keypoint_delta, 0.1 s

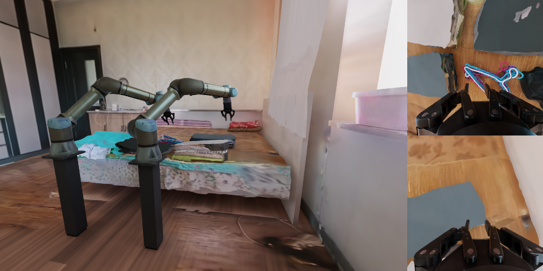R 241 150 1639, 13 97 18, 92 -5 -38, 44. L -333 193 1709, 28 95 11, -96 27 9, 45. Camera 438, 0 18 98, 100 0 0

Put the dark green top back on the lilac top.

R500500500496501502504500498 L422501474483499498476512497
